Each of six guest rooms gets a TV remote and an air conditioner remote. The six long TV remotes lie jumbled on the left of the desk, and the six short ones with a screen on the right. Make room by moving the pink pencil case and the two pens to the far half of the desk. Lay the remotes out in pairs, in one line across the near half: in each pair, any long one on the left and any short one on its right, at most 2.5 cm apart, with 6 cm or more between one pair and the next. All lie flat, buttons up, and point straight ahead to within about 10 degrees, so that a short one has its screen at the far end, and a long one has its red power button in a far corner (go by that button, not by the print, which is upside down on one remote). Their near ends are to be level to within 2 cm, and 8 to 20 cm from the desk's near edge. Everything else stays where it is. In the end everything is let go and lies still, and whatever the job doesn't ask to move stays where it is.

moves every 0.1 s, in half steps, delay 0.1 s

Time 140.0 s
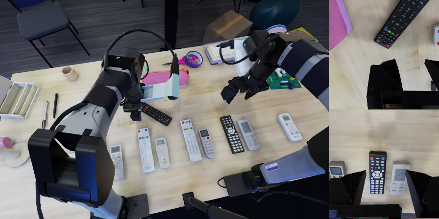C566 R568636322500600498595501532074 L475644313499600504512504401060

R327532496503464505500 L412464440497362495505
R326538504503466505500 L412462440499362496506
R322536511503468507500 L412460441499362496500
R318530514507466507500 L414464442498362498506
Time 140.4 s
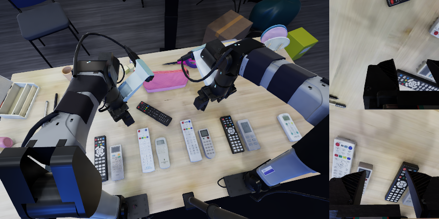C566 R541640319501600499583500555074 L459642306499600500573501431067

R316530512507466507500 L416466440498362498505
R315532506505464507505 L428470443498372498506
R316536502503464507505 L433470446500382500500
R333536499501466504500 L455472458500410500500
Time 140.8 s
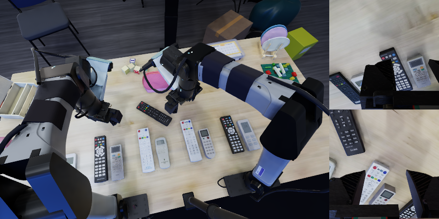C566 R511642320497600504569500572078 L444640300500600498600500491074

R352536495500468502500 L472474466502434500500
R396532491498474498500 L491476476502462500500
R436532483495480493500 L498476481504480503500
R477530481492488490500 L503476486504490503500
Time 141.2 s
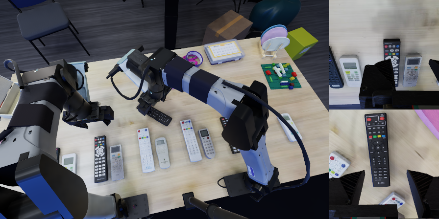C566 R489644321491599508557499582078 L439639297501600496599500517074

R497528483492494490500 L503476486505494503500
R505528487492496490500 L502476488505496503500
R504528489492498490500 L502478488505498503500
R502528490493498493500 L502482490
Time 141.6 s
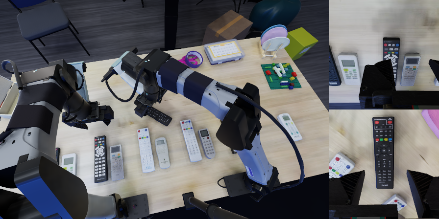C566 R488644320492599507556499583078 L440637297500600498598501519074

R500528490493498493500 L500492492
R502526490493498493500 L499500494
R501518494495498495500 L499504496
R499506496 L498504498
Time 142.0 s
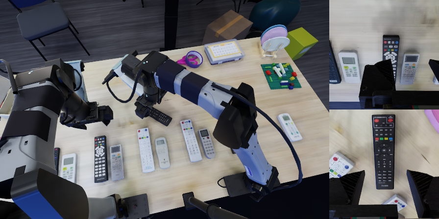C566 R489648319495600504556499583078 L440636296500600498598501519074

R498496498
R496494499
R498496500
hold
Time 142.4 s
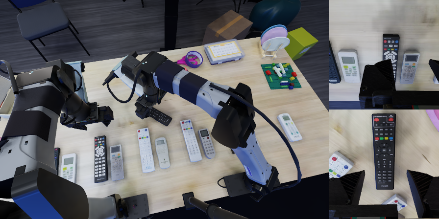C566 R489648319495600504556499583078 L440636296500600498598501519074

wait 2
R498516498498500500500
R499534496496500497500
R499558496495500493500
R501582496494500491500
R501590496492500488500
R498582498494500491500
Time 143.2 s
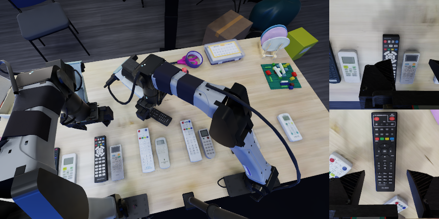C566 R490655318501600500555500583078 L440636296500600498598501519074

R491556502
R489536504
R489522506
R489520502
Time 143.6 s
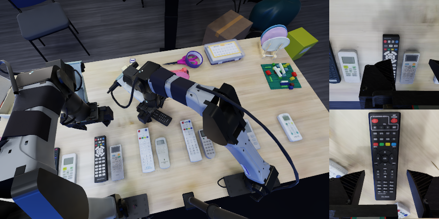C566 R490661319502600498555500583078 L440636296500600498598501519074

R491518502
R494518501
R494518501
R494518501
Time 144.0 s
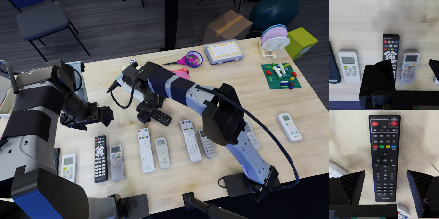C566 R490661319502600498555500583078 L440636296500600498598501519074

R496514501
R496510501
R498506502
R500504502
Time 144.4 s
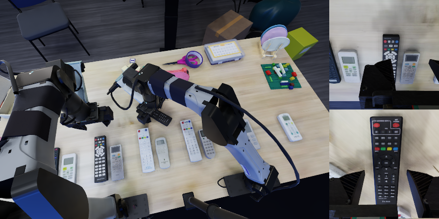C566 R489662318501600499555500583078 L440636296500600498598501519074

R502504500
R504504499
R504504499
hold
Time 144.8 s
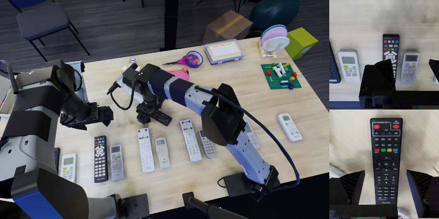C566 R489663318502600499555500583078 L440636296500600498598501519074

hold
hold
hold
R500498502500502498460
R500500502500502500460
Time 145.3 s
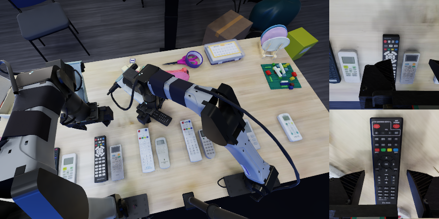C566 R489663318502600499555500583060 L440636296500600498598501519074

R498498502500502500460
R497496504502500500460
R497496504502500500460
R497496504502500500460
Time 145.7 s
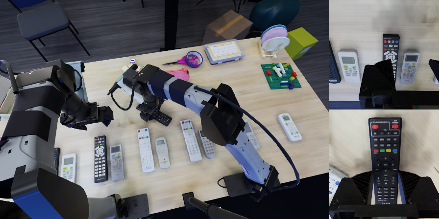C566 R489663318502600498555500583044 L440636296500600498598501519074

R497474504503500505490
R496454501505500507490
R506404501509502514490
R514356501514504519490
R568358495513512519490
R619374487509520516490
R662418486504528509490
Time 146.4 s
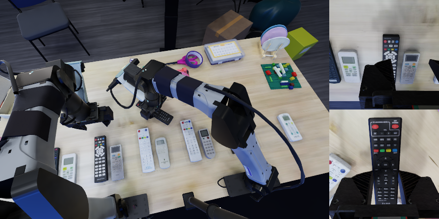C566 R497651315499600501557500582044 L440636296500600498598501519074

R665452501504532509490
R656472505504532511490
R649474499504530511490
R646470497506526511490
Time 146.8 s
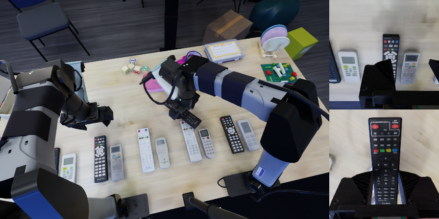C566 R527649313502600497572500569044 L440636296500600498598501519074

R646468495508524512490
R649472491508522512490
R652478486506520509490
R652482484505520507490
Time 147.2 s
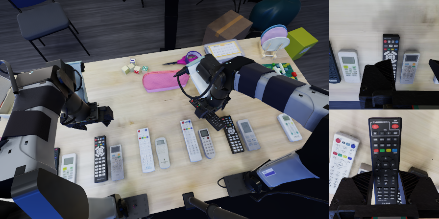C566 R553648313500600497584501554044 L440636296500600498598501519074

R651484481505518505490
R651488479503516505490
R654488476504514503490
R655490472502512502490
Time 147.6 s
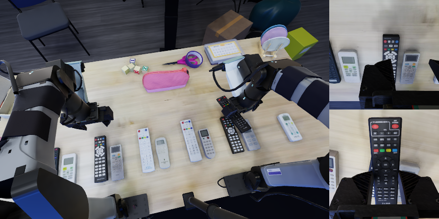C566 R580648312499600497593502537044 L440636296500600498598501519074

R653490468500512500490
R652490465500510498490
R654492464498510498490
R640520471499508496490
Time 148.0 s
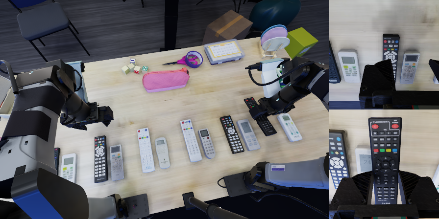C566 R607648309498600497598503522044 L440636296500600498598501519074

R627548479497504495490
R580562489499496496490
R547562499503492495490
R520544500505490493490
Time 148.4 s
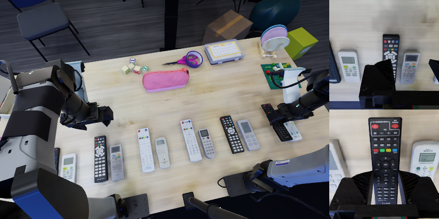C566 R622658307497600494599504516044 L440636296500600498598501519074

R513530498505492495490
R511512498503494495490
R509506496503496496490
R506502491
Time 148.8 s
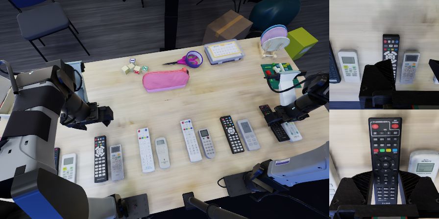C566 R623661308498600496598502518044 L440636296500600498598501519074

R504500489
R503500486
R503500484
R503500486
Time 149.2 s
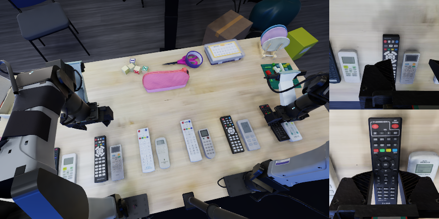C566 R623662307498600496598503519044 L440636296500600498598501519074

R504496491
R504494499
R504492501
R504492503
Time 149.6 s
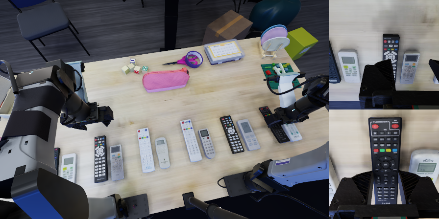C566 R623662306498600495598503520044 L440636296500600498598501519074

R502492502
R502492502
R502494500
hold
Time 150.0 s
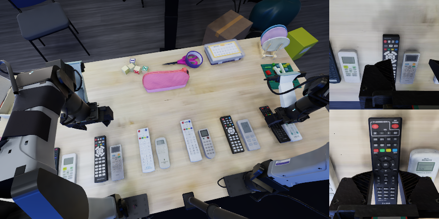C566 R623661306499600496598502520044 L440636296500600498598501519074

hold
hold
hold
R500502500500500500514
R500500500500500500508
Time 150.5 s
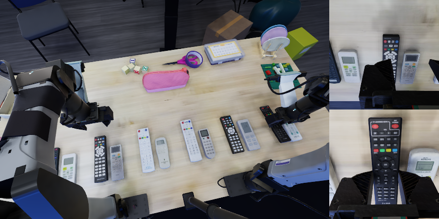C566 R623661306499600496598502520044 L440636296500600498598501519074

R500500500500500500507
hold
hold
hold
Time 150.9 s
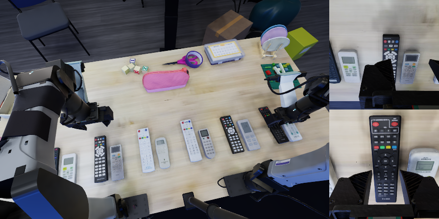C566 R623661306499600496598502520052 L440636296500600498598501519074

hold
R500488500
R500474500
R500440500
R498410500
R498392498498500502514
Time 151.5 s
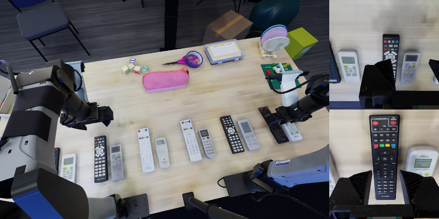C566 R624656308500600498598500520052 L440636296500600498598501519074

R492390490495500503514
R484418480491500506517
R481440474488500508510
R481468474486500507506
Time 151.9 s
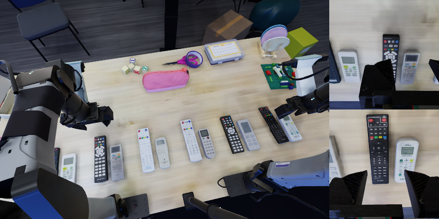C566 R625641309502600501598498520074 L440636296500600498598501519074

R484480480489500506500
R489486485493500505500
R491488492495500505500
R493488495
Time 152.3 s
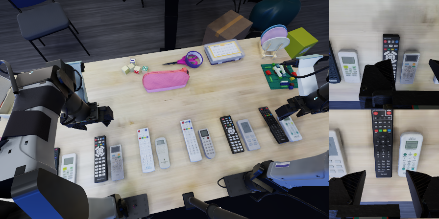C566 R624640307500600498598500520075 L440636296500600498598501519074

R493488496
R495492497
R495498497
R496500497
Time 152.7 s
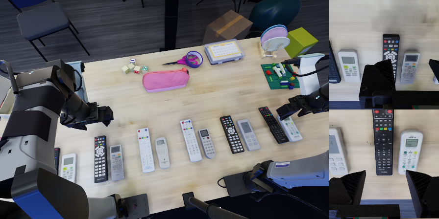C566 R624639307500600497598501520075 L440636296500600498598501519074

hold
hold
R500504502
R500504502
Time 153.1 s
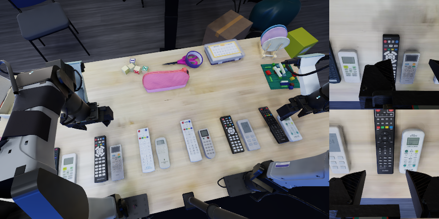C566 R624638306499600496598501520075 L440636296500600498598501519074

R500504502
R500504502
R500504502
R500504502
R500504502
R500504502
R500504502
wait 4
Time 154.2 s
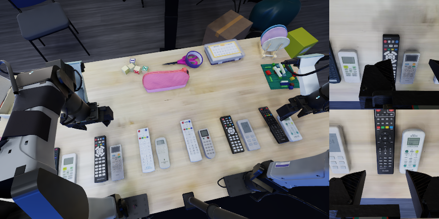C566 R624639306499600496598502520075 L440636296500600498598501519074

hold
hold
hold
hold
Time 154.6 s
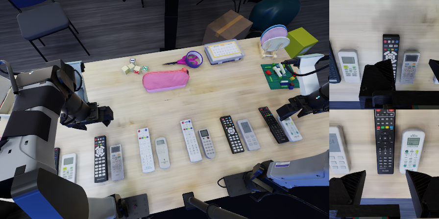C566 R624639306499600496598502520075 L440636296500600498598501519074

done
